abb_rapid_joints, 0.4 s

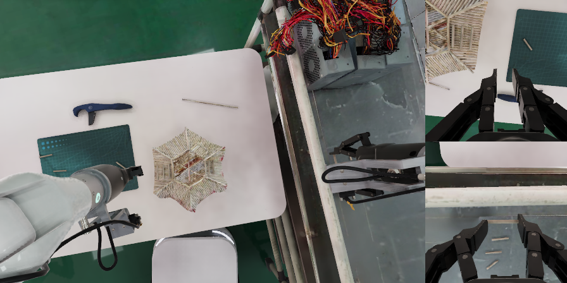R joints 130 -56 -116 50 -67 -85 0, 445 -321 309, 1 4 -100, 98 21 2, 39. L joints -111 66 94 -79 96 82 18, 425 169 211, 8 0 -100, -26 97 -2, 19. Camera 452 1 865, 7 -7 -100, -1 -100 7
T_ROB_R: MoveAbsJ [130.4,-56.5,-115.6,49.7,-66.9,-84.7,-0.1], vmax, fine, tool0;
T_ROB_R: g_MoveTo 39.1;
T_ROB_L: MoveAbsJ [-111.1,66.5,93.5,-79.1,96.2,82.0,18.1], vmax, fine, tool0;
T_ROB_L: g_MoveTo 19.4;

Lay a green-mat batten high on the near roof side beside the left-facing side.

T_ROB_R: MoveAbsJ [131.6,-59.7,-114.4,56.4,-64.7,-82.8,10.8], vmax, fine, tool0;
T_ROB_R: g_MoveTo 37.5;
T_ROB_L: MoveAbsJ [-111.4,61.3,96.9,-76.2,93.9,78.1,18.6], vmax, fine, tool0;
T_ROB_L: g_MoveTo 19.6;
